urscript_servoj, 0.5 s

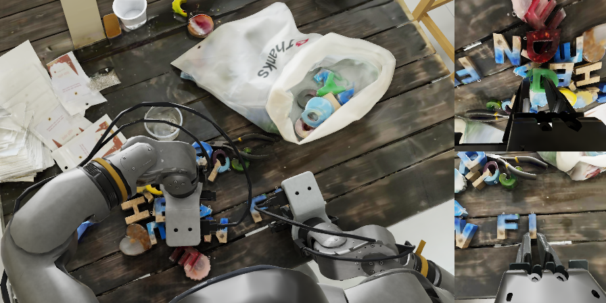R joints 19 -40 17 -54 80 48 -61, 159 -137 19, 53 4 -84, 0 -100 -5, 10. L joints -90 31 -97 11 8 -41 -69, 225 24 34, -12 3 -99, 29 96 0, 21. Camera 84 4 701, 30 -11 -95, -34 -94 0
servoj([0.3294, -0.7047, 0.2944, -0.9379, 1.3894, 0.8306, -1.0677]) # right
rq_move(223) # right
servoj([-1.5666, 0.5407, -1.6898, 0.1856, 0.1374, -0.7111, -1.1960]) # left
rq_move(189) # left

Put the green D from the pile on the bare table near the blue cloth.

servoj([0.3346, -0.7022, 0.2978, -0.9309, 1.3963, 0.8312, -1.0711]) # right
rq_move(255) # right
servoj([-1.5428, 0.5245, -1.6991, 0.2052, 0.1719, -0.7060, -1.1776]) # left
rq_move(190) # left
